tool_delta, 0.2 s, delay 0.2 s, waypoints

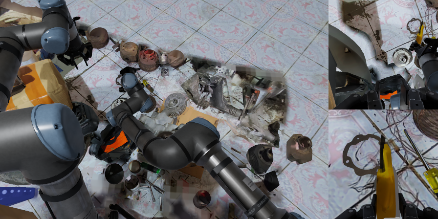R -186 1232 777, -8 91 41, 98 -1 20, 38. L -343 827 645, 1 100 -2, 91 0 42, 38. Camera 1254, 0 89 47, 100 0 0

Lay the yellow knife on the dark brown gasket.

R499500501500500500516 L500500500500500500499
